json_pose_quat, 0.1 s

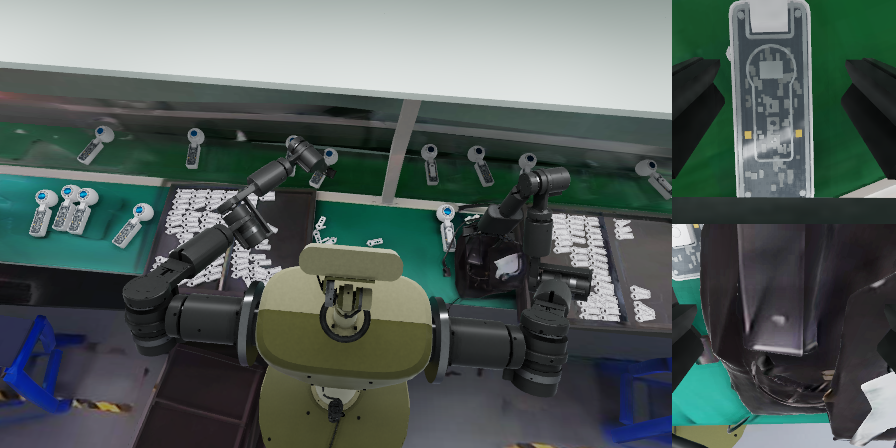R 403 -425 112, 1 0 -100, -3 -100 0, 78. L 696 122 30, 41 -17 -90, -38 -92 0, 57. Camera -199 12 1249, 48 3 -88, 9 -100 2
{"right": {"position": [0.403, -0.425, 0.112], "rotation": [0.001, 1.000, -0.016, 0.006], "gripper": 0.078}, "left": {"position": [0.696, 0.122, 0.030], "rotation": [0.042, 0.955, -0.192, 0.221], "gripper": 0.057}}

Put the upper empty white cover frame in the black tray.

{"right": {"rotation": [0.002, 1.000, -0.017, 0.006]}, "left": {"position": [0.677, 0.128, 0.057], "rotation": [0.042, 0.957, -0.190, 0.217], "gripper": 0.058}}
